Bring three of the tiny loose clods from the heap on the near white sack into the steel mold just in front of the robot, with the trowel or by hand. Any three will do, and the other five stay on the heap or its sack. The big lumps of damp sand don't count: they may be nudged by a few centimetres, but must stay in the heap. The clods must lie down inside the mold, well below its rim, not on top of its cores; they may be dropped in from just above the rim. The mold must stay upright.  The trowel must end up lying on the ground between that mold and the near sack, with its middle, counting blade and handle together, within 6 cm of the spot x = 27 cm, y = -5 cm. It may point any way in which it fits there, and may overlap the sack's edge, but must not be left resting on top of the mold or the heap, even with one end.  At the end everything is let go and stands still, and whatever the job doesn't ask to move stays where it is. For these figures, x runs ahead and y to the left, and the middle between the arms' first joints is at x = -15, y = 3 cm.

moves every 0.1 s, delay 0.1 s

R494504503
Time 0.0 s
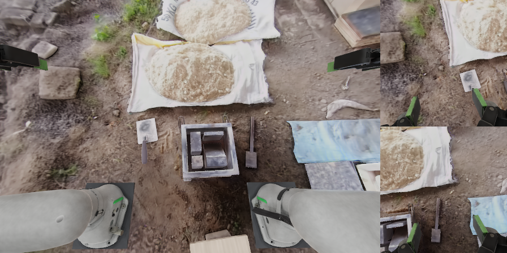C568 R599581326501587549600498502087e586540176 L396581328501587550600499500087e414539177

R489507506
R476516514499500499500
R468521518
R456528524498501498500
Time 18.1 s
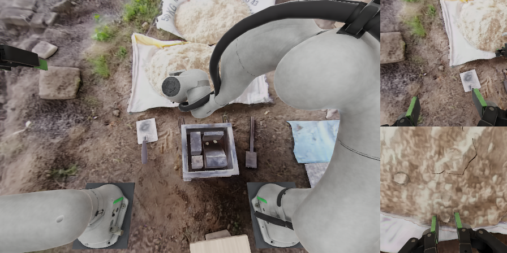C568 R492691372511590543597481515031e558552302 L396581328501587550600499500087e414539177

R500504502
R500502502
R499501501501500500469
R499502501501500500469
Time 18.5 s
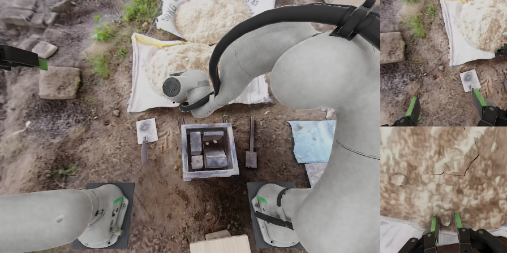C568 R492692373511589543597481515022e557553302 L396581328501587550600499500087e414539177

R499502500500500500473
R500501501500500500482
R500500501500500500485
R500501500500500500486
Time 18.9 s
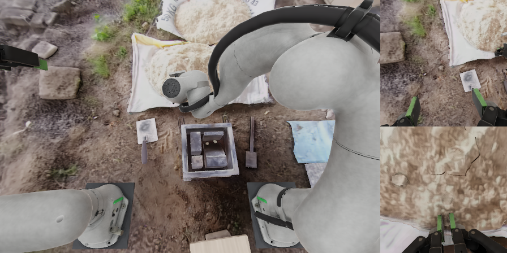C568 R492692373511589544597480515013e557553302 L396581328501587550600499500087e414539177

R500501500500500500486
hold
R501495498 L503507499499500499464
R502489495 L505514497497500498464
R505474487498501501490 L511529495494499497467
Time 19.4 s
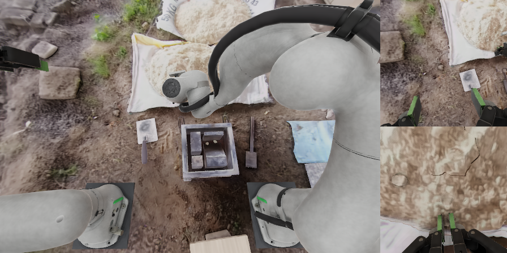C568 R492690373511589544597480515013e558551301 L397584327502588548600498500074e414538178

R507463481497501501490 L515538494491498495478
R514455470494502502490 L520548492489498494488
R518455461491503503490 L521550492487498493500
R525463452489503503490 L521552491486498492500
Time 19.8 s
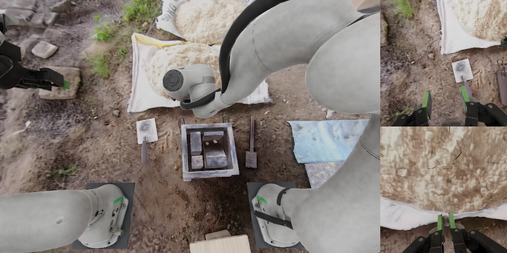C568 R496674362509593536598485513013e565538292 L404603323508594533599490504051e412534183

R529471449489503504490 L521551492486498492500
R531484443489504504490 L520551492486497492500
R532489443489504504490 L521552492486497491500
R532492443489503504490 L521552492486498491500
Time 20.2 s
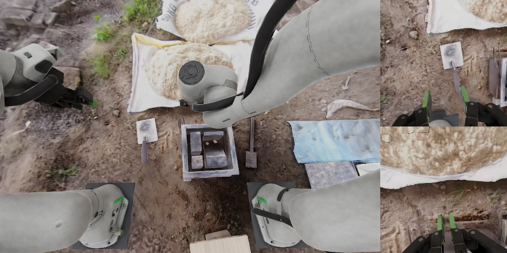C568 R508665340506598521599492509013e573524276 L413625318519597512597480512051e409524198

R532493443489503504490 L521552493486498492500
R533498444491503503490 L521551493487498492500
R532504443492503503490 L520552493487498492500
R525511454495502503490 L520552493490498494500
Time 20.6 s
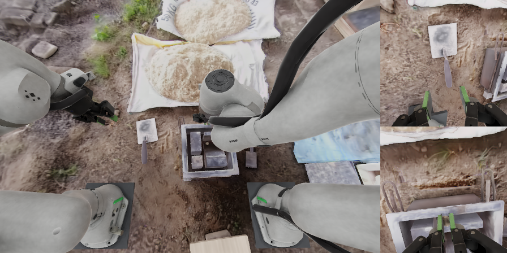C568 R522665315501600507600499505013e574516257 L423650313531594490594471521051e407514227

R521515463497501502490e493497479 L520552494493499496500
R514515477 L521552493497499498500
R507511488 L520553493
R503505497 L518546495
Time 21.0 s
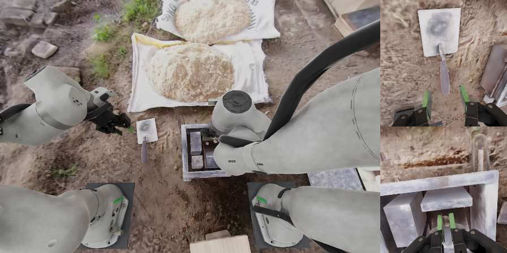C568 R527670306499600505600500505013e572514250 L430670309534593485593470523051e411514250

R502502498 L516538496
L510524499
L506516498
L502506500
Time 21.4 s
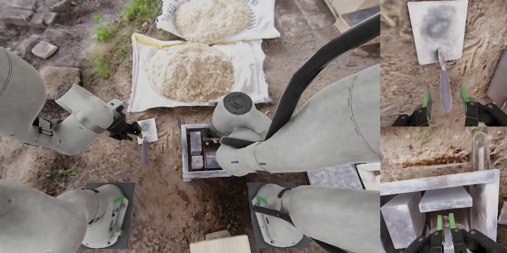C568 R527671306499600505600501505013e572515252 L435682307534593485593470523051e418518266

hold
hold
hold
hold
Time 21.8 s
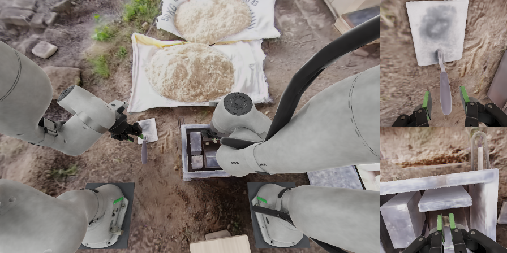C568 R527671306499600505600500504013e572515251 L435682308534593486593470523051e420518268

hold
R500500500500500500519 L502506499
R500500500500500500519 L505513497
R500499500500500500518 L510526496
R500498500500500500510 L513533497
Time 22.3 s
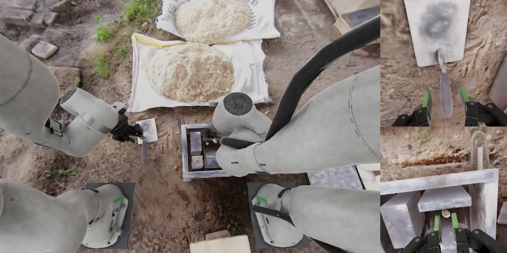C568 R527670306499600505600500504031e572514250 L437687306534593485593470523051e422521272

R502492501 L511527498
R503485502501500500500 L507516500
R511472506502501500500 L503506501
R518464508503501499500 L502505500
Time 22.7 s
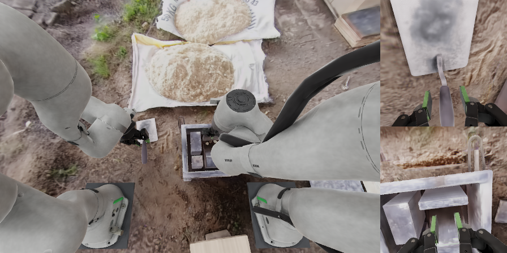C568 R529664307500600507600500504032e572514238 L440695305534593486593470523051e427527281

R532460512503501500500 L501504500500500500460
R540462513504501500500 L501502501500500500460
R550468514504501501500 L500501500501500500460
R552473514504501500500 L500501500501500500461
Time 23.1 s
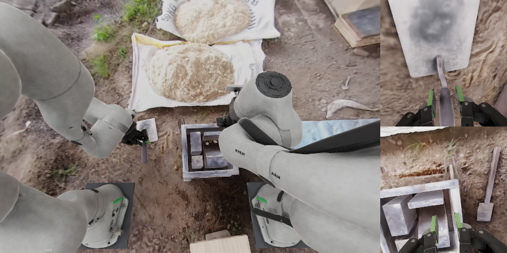C568 R548647314500599514600500502032e575517213 L440696305534593486593470523024e428528282

R553476514504501500500 L500501500500500500472
R554477516504501500500 L501501500499500500480
R546480513503501500500 L501497500500500500480
R538484510502501500500 L500493500500500500480
